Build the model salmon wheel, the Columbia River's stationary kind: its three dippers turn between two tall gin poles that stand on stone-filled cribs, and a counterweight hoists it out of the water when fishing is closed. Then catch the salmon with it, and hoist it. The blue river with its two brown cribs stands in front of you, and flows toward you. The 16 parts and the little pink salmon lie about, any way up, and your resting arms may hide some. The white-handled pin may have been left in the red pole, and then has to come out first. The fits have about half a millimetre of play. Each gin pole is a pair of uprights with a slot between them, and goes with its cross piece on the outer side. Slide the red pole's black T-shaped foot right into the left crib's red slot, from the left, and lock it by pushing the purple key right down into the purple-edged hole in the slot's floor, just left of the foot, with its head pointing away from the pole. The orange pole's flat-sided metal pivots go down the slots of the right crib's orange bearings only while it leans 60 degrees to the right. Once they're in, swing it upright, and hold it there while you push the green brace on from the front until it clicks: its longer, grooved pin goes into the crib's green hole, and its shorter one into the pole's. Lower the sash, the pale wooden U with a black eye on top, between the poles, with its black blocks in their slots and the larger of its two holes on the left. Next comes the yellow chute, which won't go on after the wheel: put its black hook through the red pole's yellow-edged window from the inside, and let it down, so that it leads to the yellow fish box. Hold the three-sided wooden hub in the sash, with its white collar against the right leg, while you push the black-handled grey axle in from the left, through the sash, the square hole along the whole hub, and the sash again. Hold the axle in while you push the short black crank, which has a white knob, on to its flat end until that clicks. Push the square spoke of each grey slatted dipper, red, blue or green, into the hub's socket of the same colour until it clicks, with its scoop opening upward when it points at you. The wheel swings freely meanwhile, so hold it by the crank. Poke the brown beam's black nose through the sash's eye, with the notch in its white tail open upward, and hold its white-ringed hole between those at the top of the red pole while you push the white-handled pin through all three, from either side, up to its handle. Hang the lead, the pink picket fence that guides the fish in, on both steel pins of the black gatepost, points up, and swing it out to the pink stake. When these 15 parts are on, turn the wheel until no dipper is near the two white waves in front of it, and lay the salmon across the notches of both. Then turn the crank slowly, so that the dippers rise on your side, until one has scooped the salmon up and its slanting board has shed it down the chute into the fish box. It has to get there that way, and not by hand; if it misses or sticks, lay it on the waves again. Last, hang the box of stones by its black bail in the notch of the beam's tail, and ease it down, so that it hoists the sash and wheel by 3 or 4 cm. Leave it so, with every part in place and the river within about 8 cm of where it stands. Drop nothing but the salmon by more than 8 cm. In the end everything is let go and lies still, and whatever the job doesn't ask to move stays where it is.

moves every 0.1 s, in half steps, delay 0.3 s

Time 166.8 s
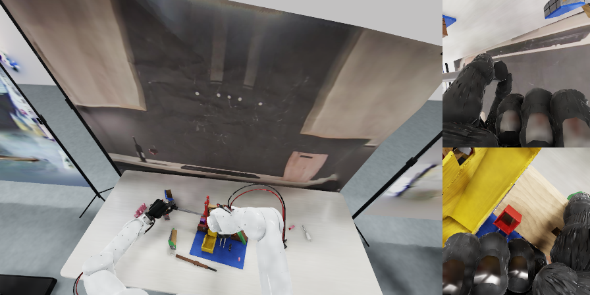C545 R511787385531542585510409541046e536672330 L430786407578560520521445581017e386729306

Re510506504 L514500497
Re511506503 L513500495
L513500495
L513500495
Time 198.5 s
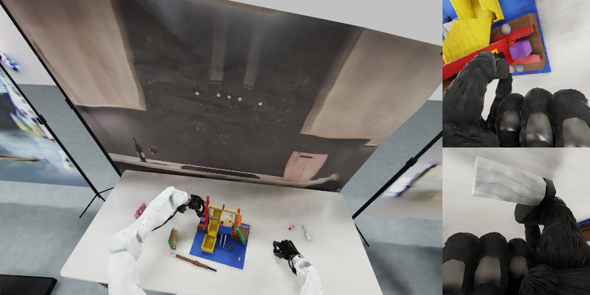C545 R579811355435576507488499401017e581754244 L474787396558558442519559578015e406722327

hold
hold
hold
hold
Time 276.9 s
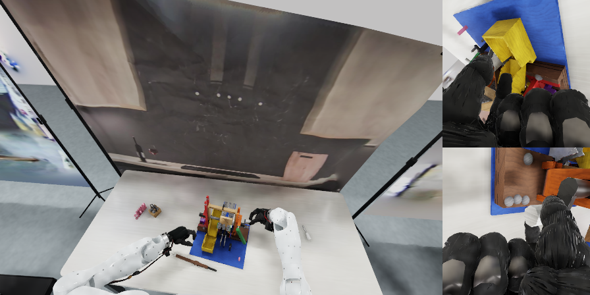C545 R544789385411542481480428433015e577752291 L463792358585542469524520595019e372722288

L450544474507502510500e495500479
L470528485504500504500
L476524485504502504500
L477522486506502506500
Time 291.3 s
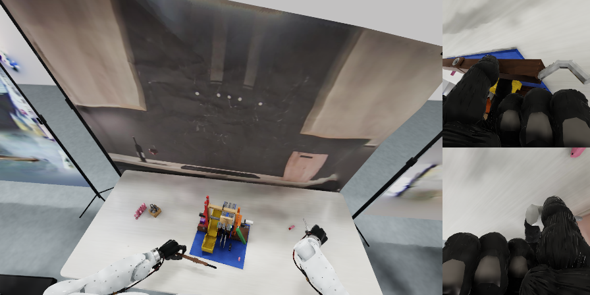C545 R628795376479569569402489481016e611723267 L451804346576559473527509596010e369718280

R476456499502500510490
R466450495500502514490
R460432498500500514490
R476456499500500508490e511460500
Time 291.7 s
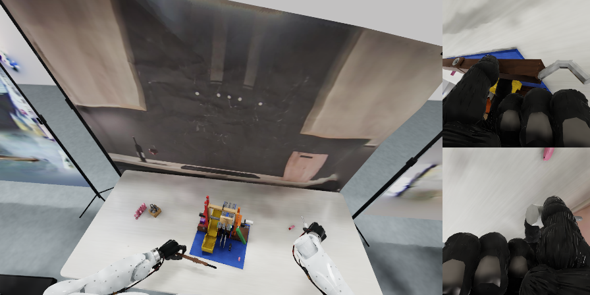C545 R622786376473567569404479482016e613717265 L451804346576559473527509596010e369718280

R476456499500500508490e510460501
R467446496499500513490
R462430502503500514490
R477452503503500508490
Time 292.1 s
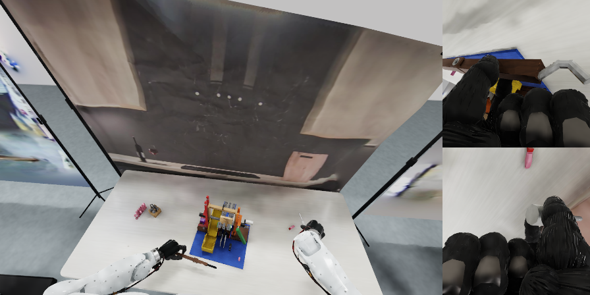C545 R616777375467564569406470484016e615710264 L451804346576559473527509596010e369718280

R476456499500500508490
R467448496499502513490
R463430501502500513490
R476452502503500508490
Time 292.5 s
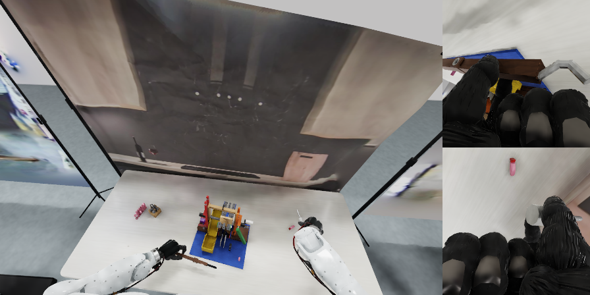C545 R609767375462561570409461484016e616703263 L451804346576559473527509596010e369718280

R472456501502500510490
R459452497500502517490
R452438501502502518490
R472458501502500510490
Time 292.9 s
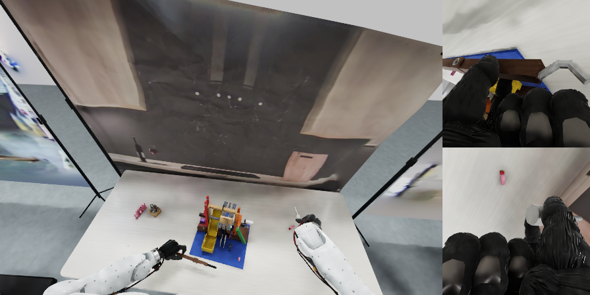C545 R603757374457557570413453485016e617698262 L451804346576559473527509596010e369718280

R463468501503500514490
R445472497500502523490
R441468498503500523490
R442480500503500523490 L500470500497502500496
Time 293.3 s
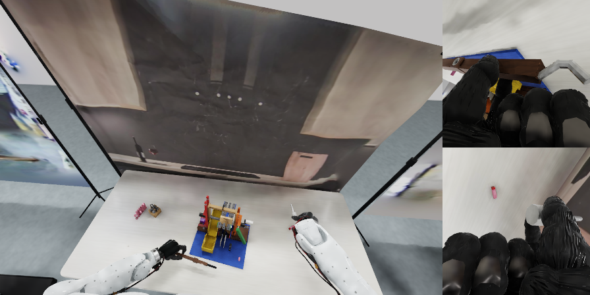C545 R595749373452552571419443487016e617696262 L451804346576559473527509596010e369718280

R445490497500502523490 L497440500493504499496
R439492497501502525490 L496422504494506500496
R460492501502500516490 L496450504
R462494499502500513490 L499450504497504500496
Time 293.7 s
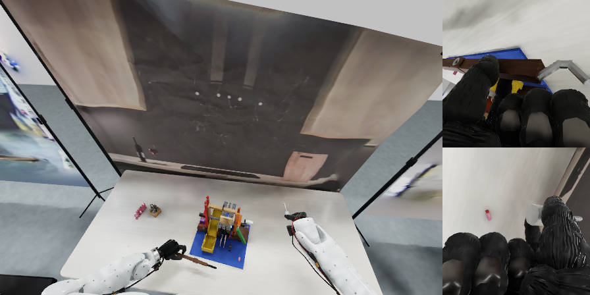C545 R584745372445543571429430488016e617696262 L451801345576558471528511595010e368716280

R450498497500502520490 L497440500493504499496
R436498497501502525490e500508508 L494422506494504500496
R460498498502502516490e500498506 L496450504
R463496498500500514490 L496450504497504500496
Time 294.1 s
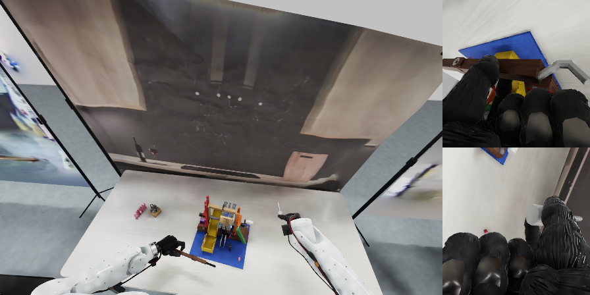C545 R575745372441536572439422489016e617700264 L451789345575557466531516594010e366708279

R453496497500502520490 L497440500493504499496
R438498496502502524490 L496422507494504500496
R459500497500500514490 L497450506
R460504495499500516490 L496450504499504501496
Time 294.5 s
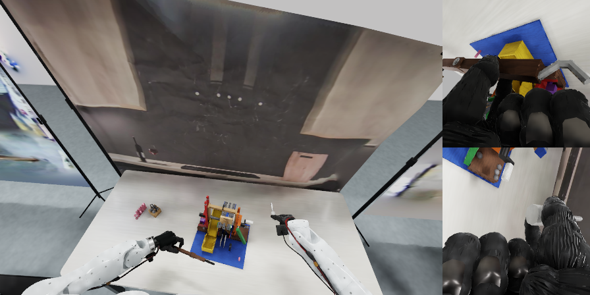C545 R566744371438527573450414489016e616701265 L450778345574555461533520592010e365701277

R449502495499502521490 L497440500494506500496
R438502493501502525490 L494422506494506500496
R459502494500500517490e499508507 L497450506
R459504494499500516490 L497450506499502501496
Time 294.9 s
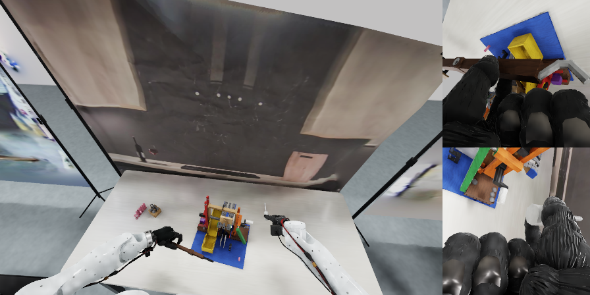C545 R557744371436518575462408489016e616705266 L449766345573553457536524590010e364696275

R450502497500502520490 L497440500494504500496
R436500494499500524490 L493424507496504502496
R457502492498500517490 L496450507
R459502494499500516490 L497450506497502500496
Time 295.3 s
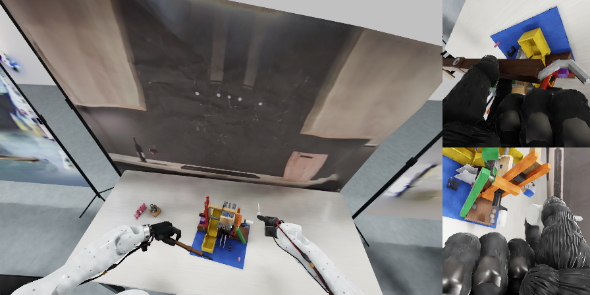C545 R547744370435509576474404490016e615708268 L449754345572550452539528588010e364692273

R449502495499502521490 L496440502493504499496
R436504492499500527490 L493424507494504500496
R457504492500500517490 L493452510
R457504492499500516490 L498452517
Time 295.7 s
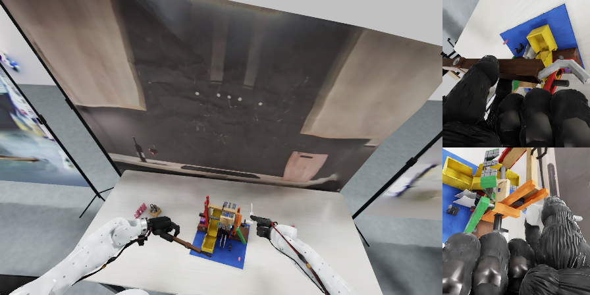C545 R538744370435500576487401490016e614714270 L449743345570548448541532585010e364690272

R448502494499502521490 L499442521497502503496
R436502492499502527490 L499424530
R459502494499500516490 L502450521
R457502492499500516490 L505470538507496501496
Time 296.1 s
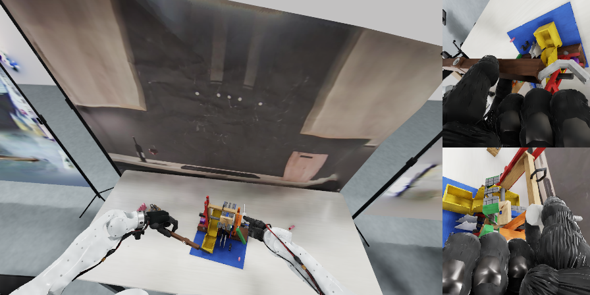C545 R529744369437491577501401490016e612720271 L448732346569547445543536583010e364691273

R448500494499502521490 L507478559507494507496
R433502492499500527490 L511468572511494505496
R435504490499500527490 L516474573514494505496
R436504492498502526490 L516488576516492507496e527554564
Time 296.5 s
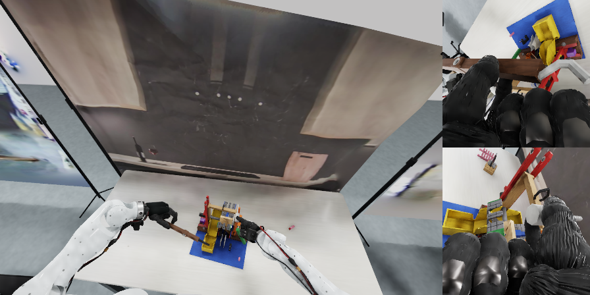C545 R520744368440483578514402490016e608727273 L448723353568550446541536584010e365696279

R438504493498502526490 L517494575516492507496e530550562
R459502494499500516490 L514498546510496501496
R459504494498500517490 L511498546509494503496
R450502497499502521490 L510500565513492507496
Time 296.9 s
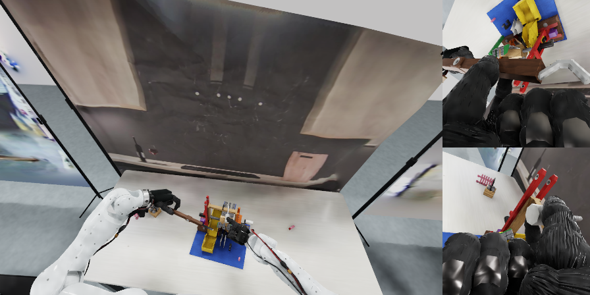C545 R507744367445472579532406489016e602736274 L450720367566560455534529589010e369705291

R436504492499502527490 L516500573516492507496
R459504494499500516490 L512500545509496503496
R459506491498500517490 L512500545507494504496
R452502495499502521490 L511504561511492508496
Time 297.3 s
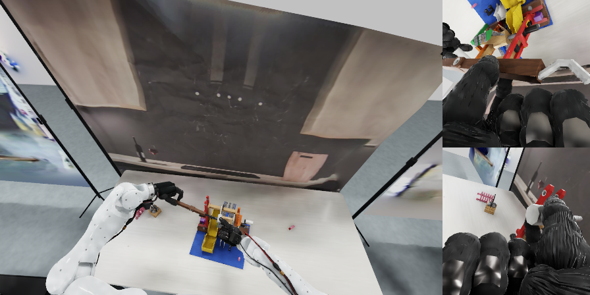C545 R498743367450465579544411488016e596743275 L452720379566566464529522593010e373710299

R445504491498500523490 L516504562511494505496
R459504494499500516490 L514502546509496503496
R465504497497502514490 L512512534506496503496
R466502495497502514490 L513520524506496503496
